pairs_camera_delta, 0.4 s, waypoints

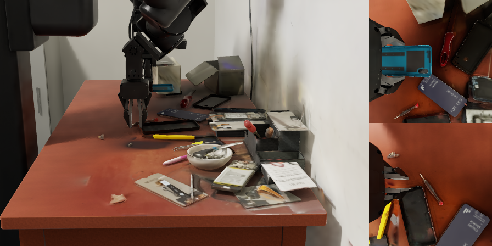R -139 -3 1461, 0 95 30, 100 -1 4, 23. L -119 -118 1699, 0 95 30, 6 30 -95, 77. Camera 460, 0 -96 -30

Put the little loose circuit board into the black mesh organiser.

R: position x=-33 y=+4 z=-19 rotation rx=+0.0 ry=-0.2 rz=+0.0 grip=-1 | L: position x=+0 y=+0 z=+0 rotation rx=+0.0 ry=-0.1 rz=-0.1 grip=-11
